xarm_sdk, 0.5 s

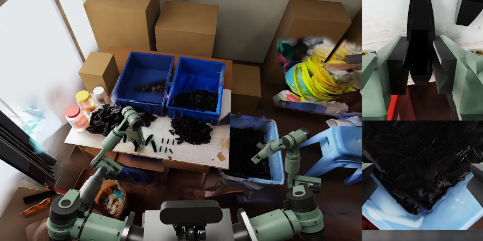R 412 -439 54, 28 3 -96, 65 -74 17, 75. L 499 265 28, 0 1 -100, -33 -94 0, 18. Camera -117 36 1188, 56 -3 -83, -2 -100 1
right.set_servo_cartesian([411.5, -439.0, 54.1, 170.1, -12.9, 43.6])
right.set_gripper_position(850)
left.set_servo_cartesian([499.1, 264.5, 27.5, -179.8, 0.3, -19.4])
left.set_gripper_position(205)

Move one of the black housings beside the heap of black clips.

right.set_servo_cartesian([411.5, -438.7, 54.0, 170.2, -12.9, 43.6])
left.set_servo_cartesian([499.7, 263.8, 52.3, -180.2, 0.0, -19.5])
left.set_gripper_position(156)
